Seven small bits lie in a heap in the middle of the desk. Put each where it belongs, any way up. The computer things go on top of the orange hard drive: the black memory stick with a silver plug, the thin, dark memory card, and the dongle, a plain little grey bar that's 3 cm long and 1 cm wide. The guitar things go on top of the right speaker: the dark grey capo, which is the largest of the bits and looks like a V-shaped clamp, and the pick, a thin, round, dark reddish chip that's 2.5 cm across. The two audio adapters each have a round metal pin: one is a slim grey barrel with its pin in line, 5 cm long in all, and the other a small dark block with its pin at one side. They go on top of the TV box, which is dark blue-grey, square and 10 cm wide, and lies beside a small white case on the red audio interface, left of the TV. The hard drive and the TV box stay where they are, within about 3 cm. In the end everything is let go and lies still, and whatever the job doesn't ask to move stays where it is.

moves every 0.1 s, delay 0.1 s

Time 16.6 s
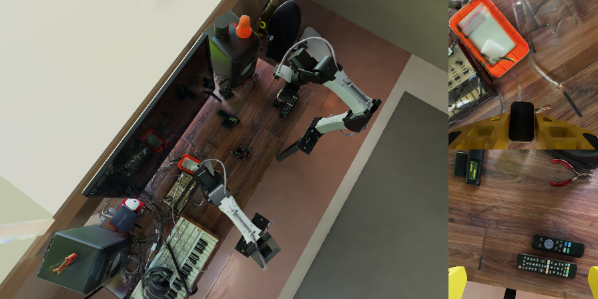C578 R568745371464592515536498593089 L482779275478590539591505541017

R486516475499481500492 L464495474498486506490
R486516474498480501492 L463496474499485506490
R486515474498481501500 L463497475499485506490
R486515474498481501500 L462497475500485506490
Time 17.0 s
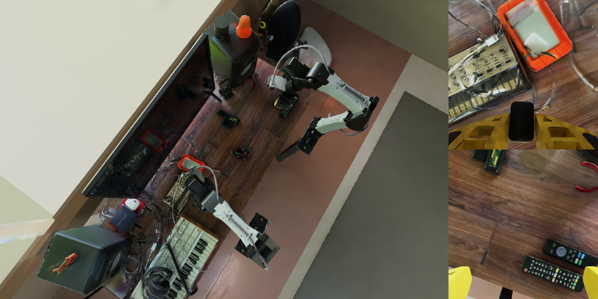C578 R564752364465593507518499598082 L471777267469589535584508554017

R486516473498480502500 L461498474500484505490
R486517474497481502500 L462499475500484505490
R487517473497481502492 L462502475500484504490
R486517472497480502492 L462505474500484503490
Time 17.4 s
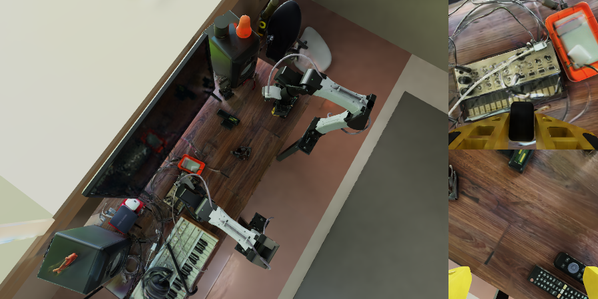C578 R559758357464593499499501600080 L459774259458585532574511567017

R486518473497481502500 L463508474500484503490
R486519473496481502500 L462507474501484503490
R486521473496480502500 L462506474502484503490
R486520473496481502500 L463507474502484503490
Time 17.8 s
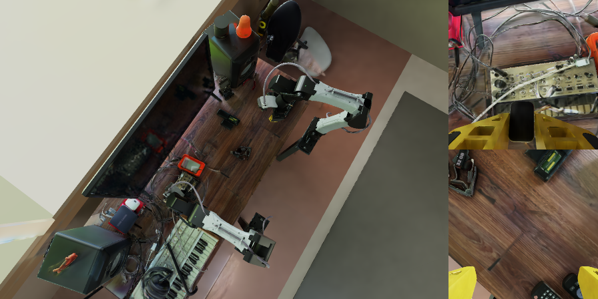C578 R554765348463593490478502598074 L445773250448581527560512579016

R486520472495480503492 L463508475502484503490
R487520472495480503492 L463508475503484503490
R488520472495481503500 L463509475503484502490
R488520471495480504500 L463510475503485502490
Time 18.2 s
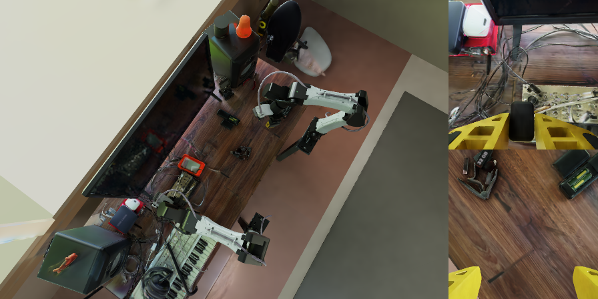C578 R550771342464591482463503593067 L434772243441577524549511587016

R487520471495480504500 L461511476503485503490
R488519472495481504500 L462512477503486502490
R488519471495481505492 L461514479504487502490
R489519471495481505492 L459515480504488502490
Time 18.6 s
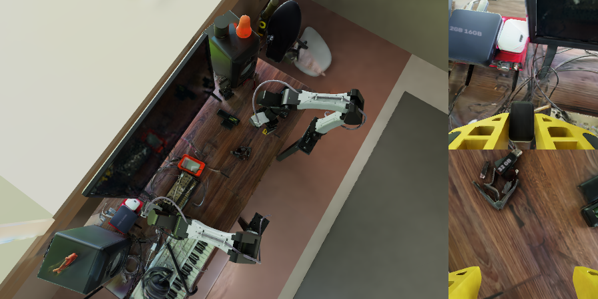C578 R545778335464589473446503584065 L422772236434572520536508593016

R490520471495481505500 L461517482504489501490
R490520471495481505500 L461520485503490501490
R490520470495480506500 L459521488503491501490
R490519471495481506500 L460522489503492500490
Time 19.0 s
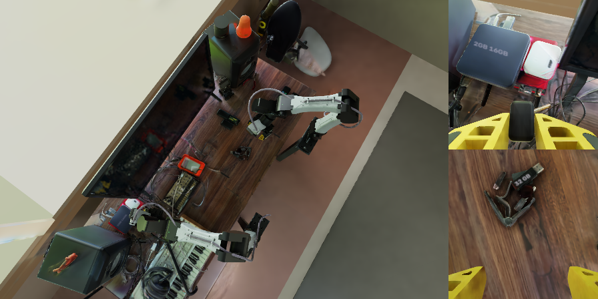C578 R541784327464586465432501574060 L408774231429568516527505596016

R491520470494481506492 L460526489503492500490
R490520470494481507492 L460528490503492500490
R492519471494482506500 L463529492503493500490
R493519472495482506500 L472534494502495499490
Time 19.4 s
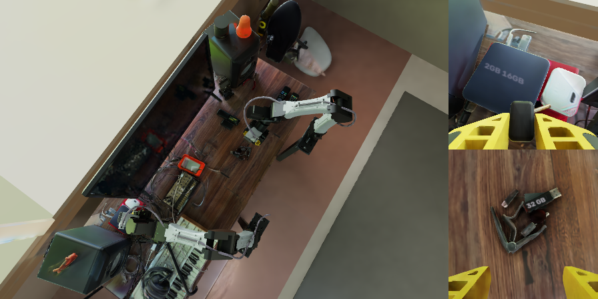C578 R536791320464583456420497561052 L395778228426565514520502598016

R494517474495484507500 L480535496501496498490
R495515476495485506500 L485534497500497498490
R498512479495487504500 L488532498500497498490
R499508484495490503500 L491527498500497498490
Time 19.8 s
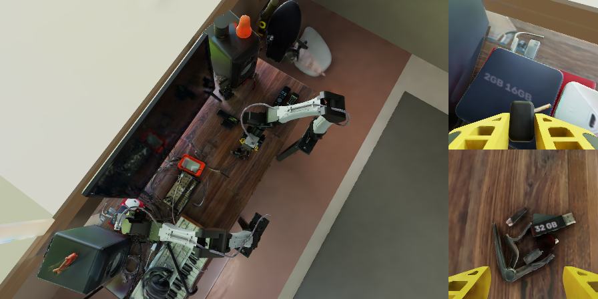C578 R533797313465579450413493549052 L388784227425564513518501598016

R500506487496492503494 L493525498500497497490
R500505488496493502494 L494524498500498498490
R500506488496493502500 L495524498500498498490
R500506488496494502500 L496526498500498497490
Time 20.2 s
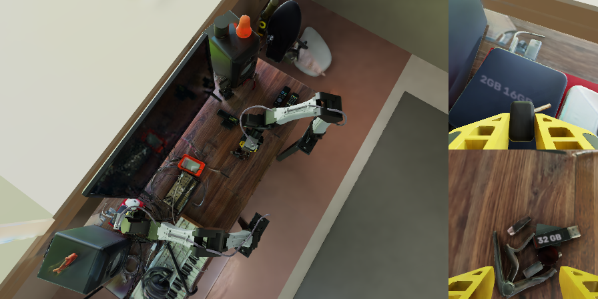C578 R531799311466577447411490544047 L386787227424564513518501598016

R500505488496494502500 L496528498499498497490
R501506488497494501500 L496528498500498497490
R502505490497495500500 L497524498500498497490
R502503492497496500500 L498521498500498498490
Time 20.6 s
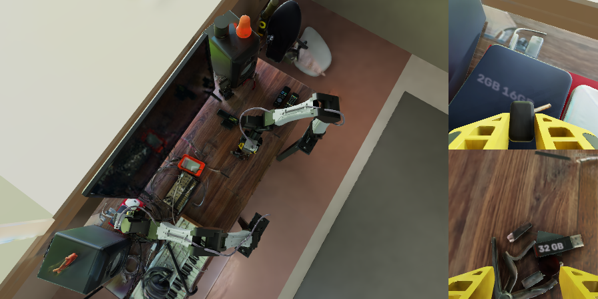C578 R531800309466576445409489540047 L386790227425565513517501598016

R501501493497497501500 L498517498
R501501493497497501500 L498518498499498498490
R503501493497497500500 L500519498499498497490
R504502494497497499500 L500519498499498497490
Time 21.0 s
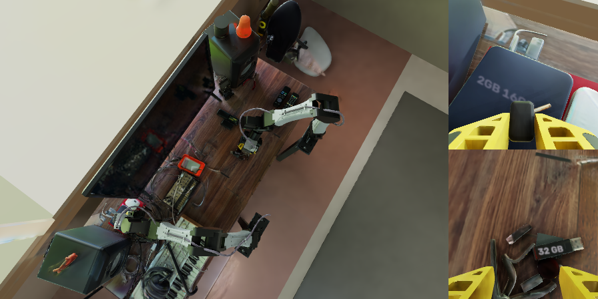C578 R530800309466576444409488539047 L385791227424564513517501598016

R503501495497498499500 L500517498500498497490
R501501497 L500510499
R501500498 L500504499
hold
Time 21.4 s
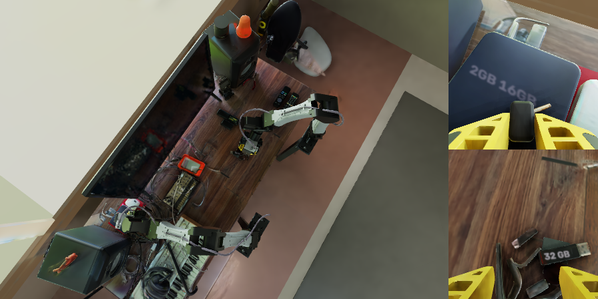C578 R531801307468574442408490538047 L385795227426566513516500599016

hold
hold
hold
hold
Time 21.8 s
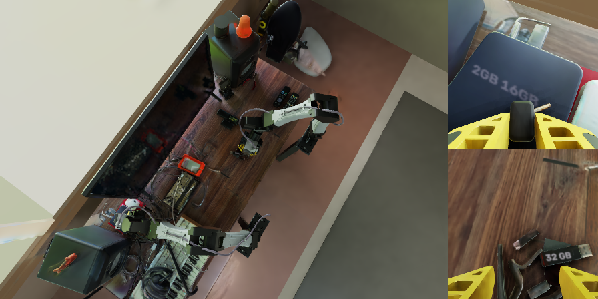C578 R531801307468574441408490538047 L385795227426566512516500599016

hold
R503509500501500498493 L500500501500500500517
R506518499501500495493 L500500501500500500517
R507525499501500492500 L500500500500500500514
R507526501501500491500
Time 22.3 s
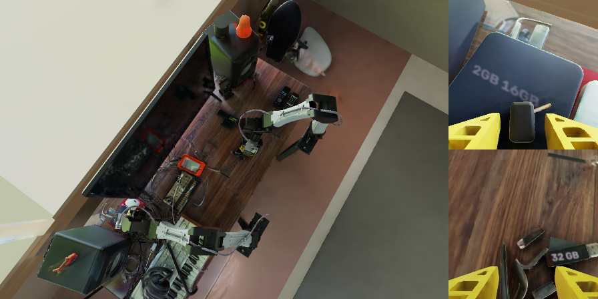C578 R533805306471576441407494537041 L385795227426566512515500599032

R505520502501501493500 L499491501500501502500
R503514502501501495500 L499482501500501503500
R502509502501501497500 L499474501500501505500
R502508502 L498467501500501506500
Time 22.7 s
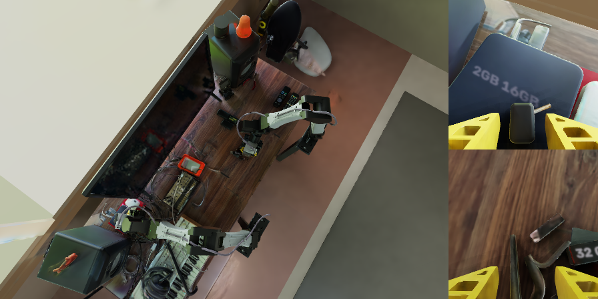C578 R535810306476577441407500537040 L385795227426566512515500599032

R501505502 L498460501501500507500
R500504502 L498454501501500509500
R499502502 L509444499501500508500
R499502502 L520437498501501508500
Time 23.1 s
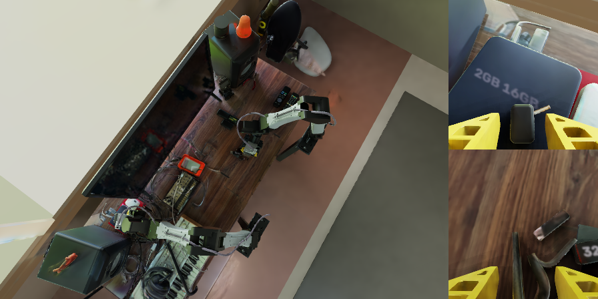C578 R535812306477577441407501537040 L385792227425565512515500599032

R499502502 L523445498500501506500
R499502502 L518465498500501503500
R499501502 L513487499
R499501502501501499460 L512500499
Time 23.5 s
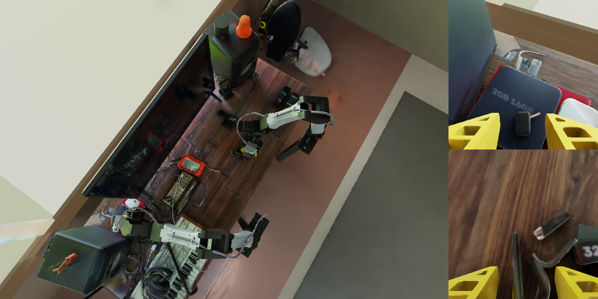C578 R535812306477577441407501537040 L388777226420558512515500599032

R499501502501500499460 L511499499
R499500502500500499476 L510497499
R499500501500500500476 L509497499
R498500501500500500476 L507494500
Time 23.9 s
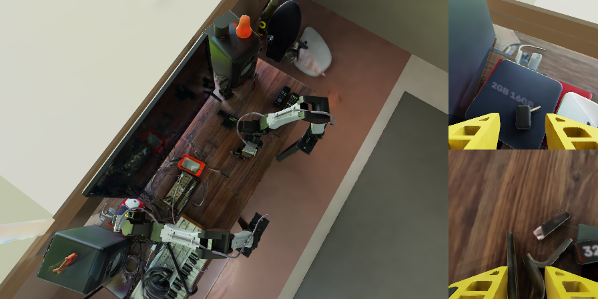C578 R535812306477577441407501537026 L389779226421560512515500599032

R496491501500500502490 L504490500
R493482501500500506490 L502490500
R490474500500500509490 L501495501
R488467500500500511490
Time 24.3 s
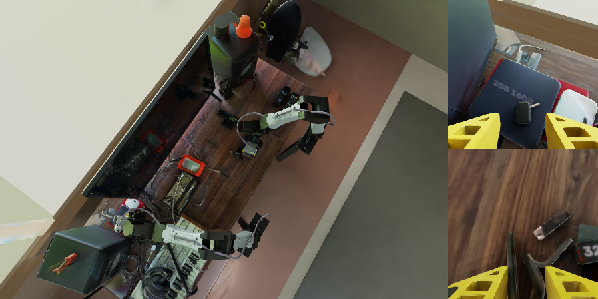C578 R535812307477578441407501537026 L390776226421559512515500599032

R487461500500500513490 L500504500
R488460500500500513490 L500503500
R496463507499500507490 L500503500
R503467512499500502490 L500503500
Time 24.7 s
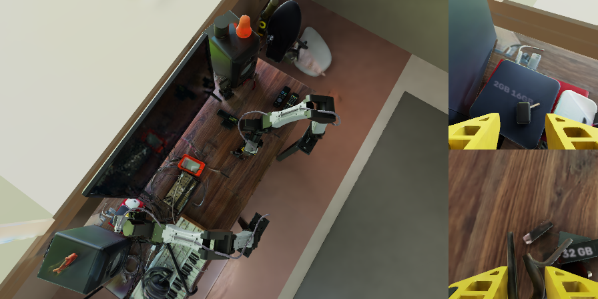C578 R534805307473577442407495538026 L390776226421560512516501599032

R502468515499500502490 L500503500
R495468513499499505490 L500503500
R493469510499498507490 L500503500
R493471508498498507490
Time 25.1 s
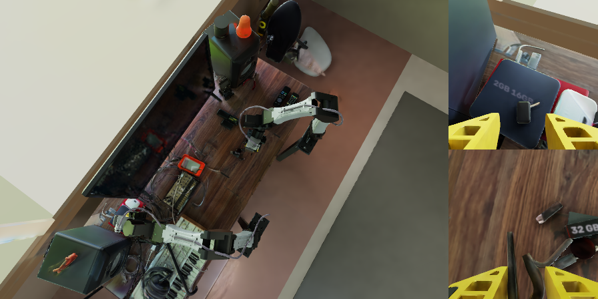C578 R538802311478579443408502538026 L390776226421560512516501599032

R494472507498499506490
R494472506498499507490
R494472505498499507490
R494473506498499507490
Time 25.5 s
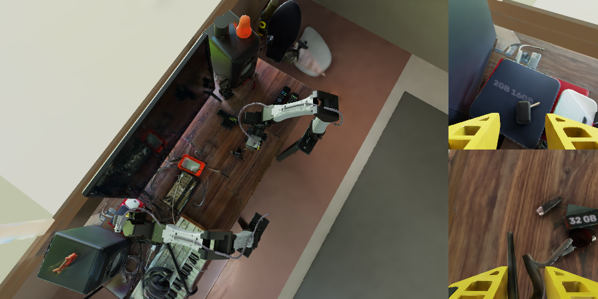C578 R539800313481580443408505538026 L390776226421560512516501599032

R494473506497499506490
R492475504497499507490
R490477502497499509490
R491478500498499509490
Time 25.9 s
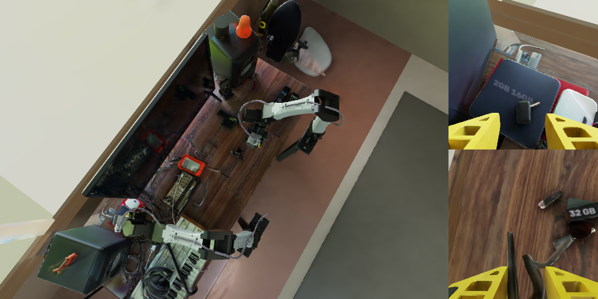C578 R540799315482580443408507538026 L390776226421560512516501599032

R492479500497499508490
R492479500497499508490
R491479500497499508490
R492482499498500507490
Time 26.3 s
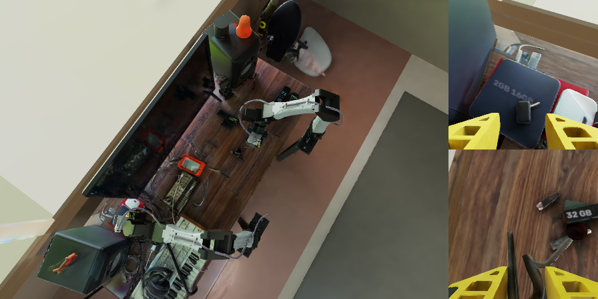C578 R539797315481580443407505538026 L390776226421560512516501599032

R496488498499500504490
R499496499
hold
hold
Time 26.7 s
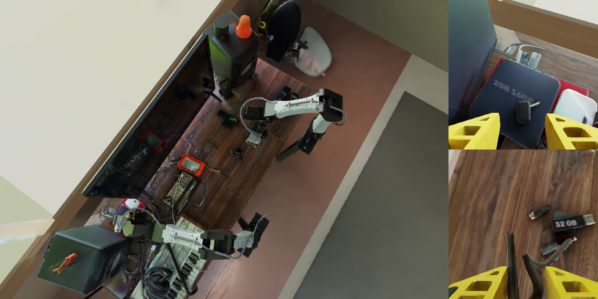C578 R538793315477578441407501537026 L390776226421560512516501599032

hold
R500492509501504498490 L513500503
R499484519503509497490 L526499506
R497476527505513497490 L539493509500500498500
R496472532506515498490 L540475513
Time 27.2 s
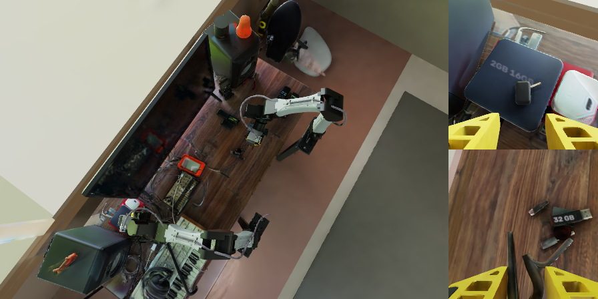C578 R538790318477578442409503541026 L396783225424564512516501599032

R496475531507515498490 L537465515502500504500
R497477533507516497490 L537470516502499503500
R498478533507517496490 L538478516
R498478533506517497490 L538484516501498500500
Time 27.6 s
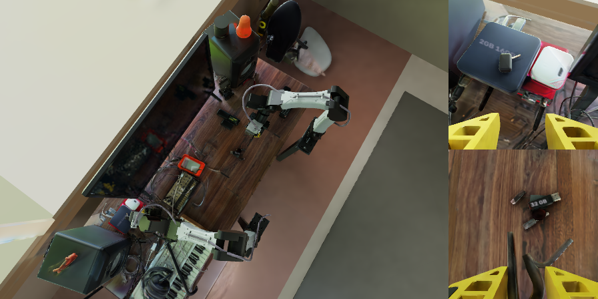C578 R537779328470581450417503555026 L411779231425564513518500598032

R498476534506518497490 L538486517501498499500
R499476534506518497490 L537485518501498499500
R498477533506517498490 L536484518
R498476534506518498490 L535485520501498500500
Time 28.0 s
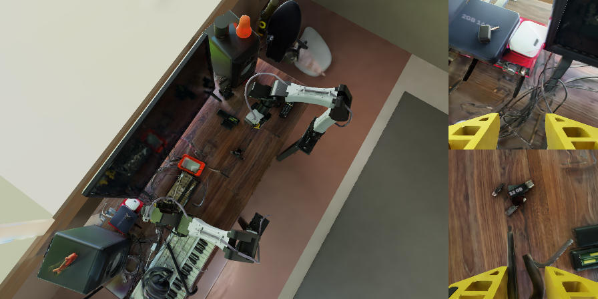C578 R537771337464583458426502567026 L422778236428567514519500598032

R499476535506518498490 L535487521501497499500
R499477534505518498490 L533488521502497499500
R499476534505518499490 L532489522502497499500
R500475534504519499490 L532490522502497499500
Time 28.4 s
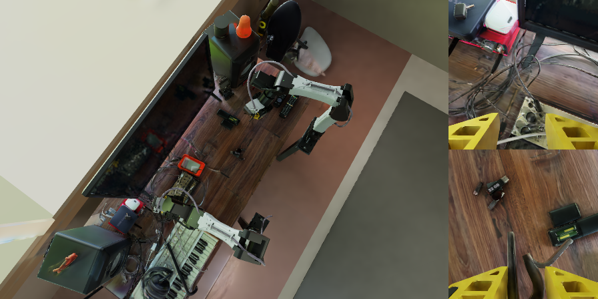C578 R536763346459585467437500578026 L434778244431571515521500598032

R500477533504518499490 L531490522502497499500
R500477534504519499490 L531490523502496499500
R500478535503519499490 L531490523502496498500
R499480534503518499490 L530490522502496499500
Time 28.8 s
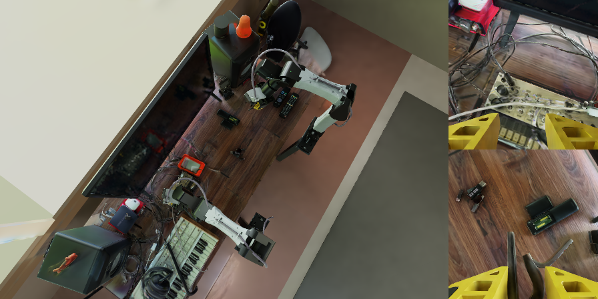C578 R536752355452584476451497587026 L445779253435574515522499597032

R498482535502518498490 L529489523502496499500
R498485536501519498490 L529487524503496500500
R497487536500519498490 L527485524504495500500
R497487537500519499490 L525483526505495501500
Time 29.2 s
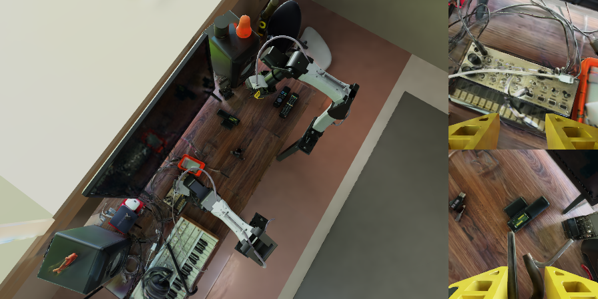C578 R536742365446583486467494594026 L457781262441579514523500597032

R496486537500519500490 L525480528505495501500
R496488537500518499490 L522479529505495502500
R495490538499518500490 L522482530505495502500
R493492540499518501490 L523488530505495500500
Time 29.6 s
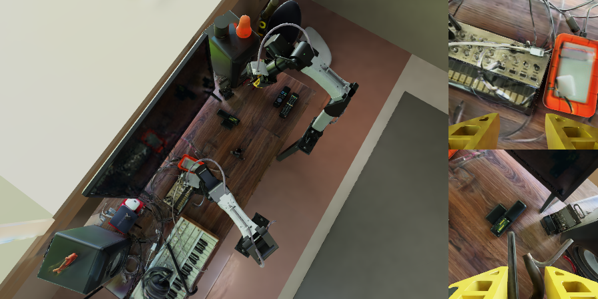C578 R535734375441580496482492598025 L468781270444581515524499597032

R493494540499518501490 L523491529504496499500
R490495541499518501490 L524493529504496499500
R488497543498518502490 L525494531504496500500
R487500542498517502490 L524496530504496500500
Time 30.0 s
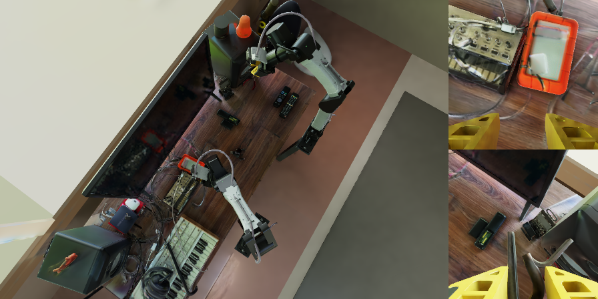C578 R532727387435576506500492600025 L480782279448584515524498597032

R485504544498517503490 L524498530504496499500
R482505545499516504490 L524500530504495499500
R482507544499515504490 L524500530504496499500
R481511544498515504490 L525502530504496499500
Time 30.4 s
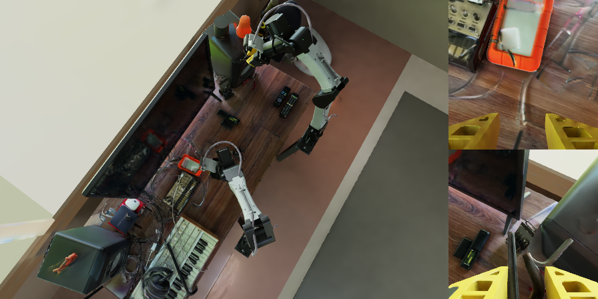C578 R527725397431572513511493599025 L488786287451586515524497597032

R480513544498514504490 L525504530504496500500
R480514542498513503490 L524504529504496500500
R480518541498513503490 L524506529503496499500
R480520541498512503490 L524507529503496499500
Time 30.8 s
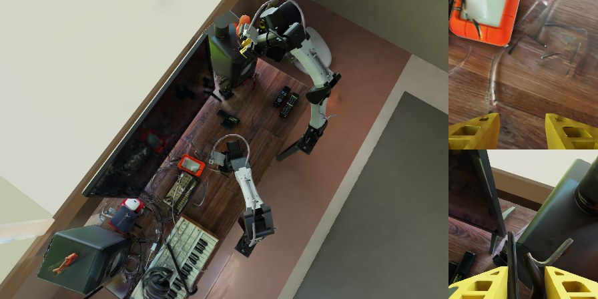C578 R521725408428566519522495598025 L498791295454588515524496597032

R482521538497512502490 L524507529504497499500
R485526532497510499490 L524507527504497499500
R488528524497508497490 L521505526504497499500
R491527519498506497490 L518503525504497499500
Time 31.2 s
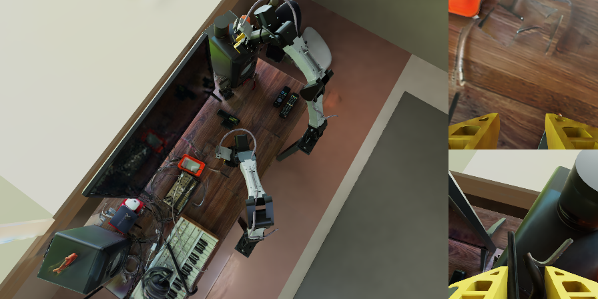C578 R515730416427565522528499596025 L506797302457589515523495597032

R492523517499506497490 L516501521504498499500
R493523515499505497490 L513500518503498499500
R495524514498505496490 L509497514503498500500
R495526513498505495490 L508496513503499500500
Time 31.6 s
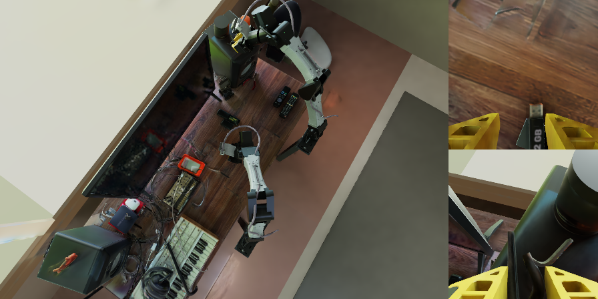C578 R513732418427564523529499596025 L511800307458589515522494597032

R495527512498504495490 L508496512
R495526512498504495490 L509497513
R495526511498504495490 L509497513502499499500
R495526511498504495490 L509497513
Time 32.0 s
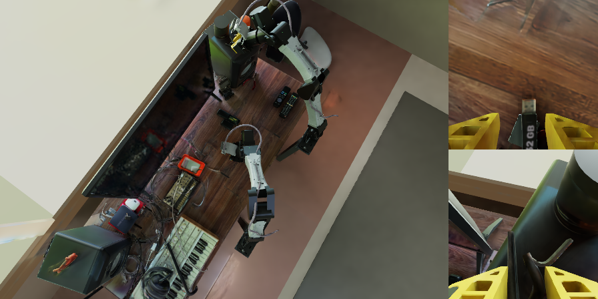C578 R513734419428565522530500595025 L513801308458589515522494597032

R495525510498504495490 L509497513
R496523510499504495490 L508497512
R496520509499504496490 L506496510
R497518508499504496490 L504494508
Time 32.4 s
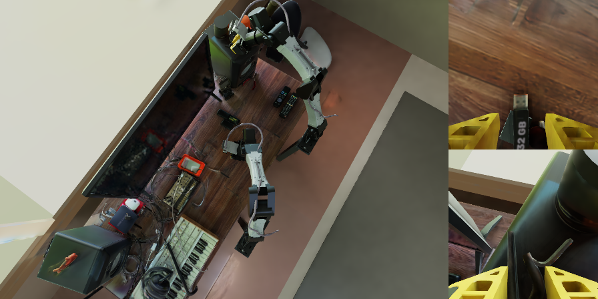C578 R512737419429567522530501595025 L515802310459590515522494597032

R497517508499504496490 L503493507
R497517508499503496490 L503493507
R497517508500503496490 L503493507
R498514506499503497490 L503495506
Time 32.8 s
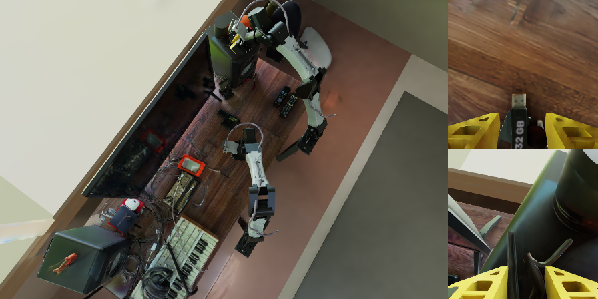C578 R512738420430568522531501595025 L515802310459590516521493597032

R499509504500502498490 L502497503
R500505502
R500505501
R499505500
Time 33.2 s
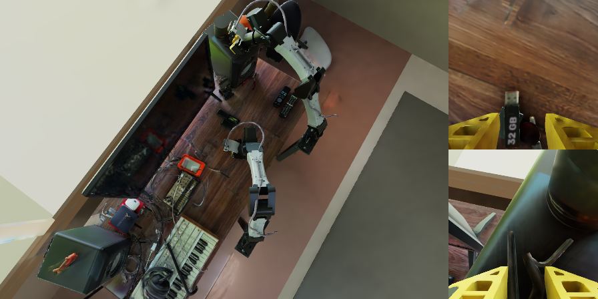C578 R512741422432569524533500594025 L516801312459590517521492597032

R500503499
hold
hold
hold
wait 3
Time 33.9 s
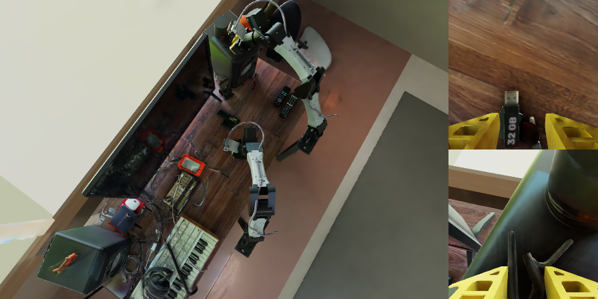C578 R512741422432569524533500594025 L516801312459590517521492597032

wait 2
R500500498499500500518 L501509499498500500496
R500500499499500500518 L502517497496500500500
R500500499500500500515 L502524495494500500500
R500497499 L501525494493500500500
